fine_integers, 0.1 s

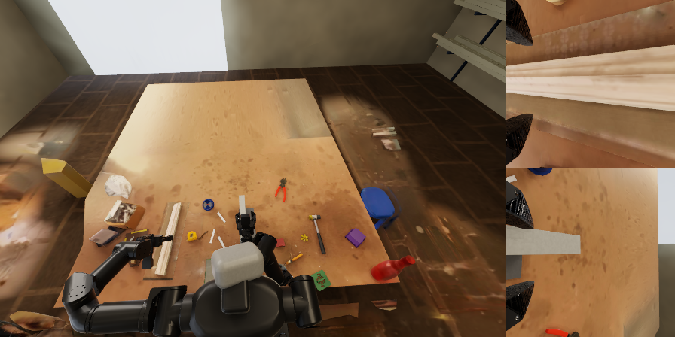R 481 -31 231, 89 1 -46, 1 -100 0, 61. L 427 488 76, 50 -3 -87, 5 100 0, 77. Camera -49 -51 1307, 63 -3 -78, -6 -100 -1
48141,-3133,23099,-26792,-186,-16373,6077,42693,48793,7562,706,26187,-185,7707

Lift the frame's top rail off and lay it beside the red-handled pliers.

47615,-1002,22738,-26774,-346,-16321,6048,42714,48774,7586,718,26201,-176,7718
